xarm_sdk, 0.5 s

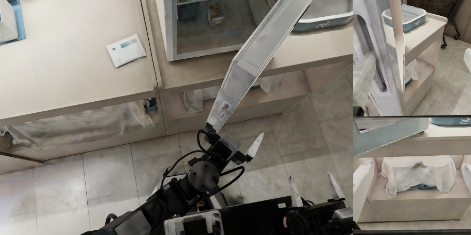R 124 -330 120, 100 4 0, 4 -100 -4, 101. L 285 -138 247, 67 -74 -4, -74 -67 -1, 101. Camera 158 39 846, 27 -4 -96, -16 -99 0
right.set_servo_cartesian([124.1, -330.1, 120.0, -87.0, -87.6, -90.9])
right.set_gripper_position(850)
left.set_servo_cartesian([284.8, -138.2, 247.2, -169.2, -87.7, -58.8])
left.set_gripper_position(850)

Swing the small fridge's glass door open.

left.set_servo_cartesian([254.2, -182.4, 246.9, -171.1, -86.6, -51.4])
